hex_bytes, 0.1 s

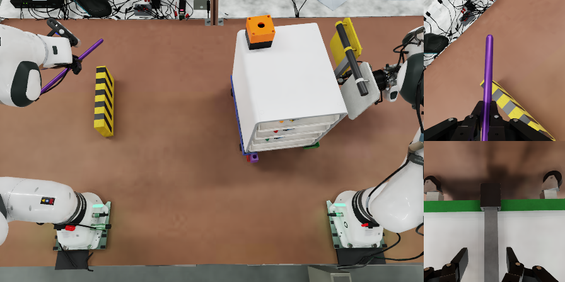R 470 861 531, -93 34 -11, 12 0 -99, 55. L -462 699 558, 2 85 53, 74 35 -58, 12. Camera 1039, 0 93 36, 100 1 0

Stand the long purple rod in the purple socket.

80080080080080080060D9178B377A84A81A94BFF6
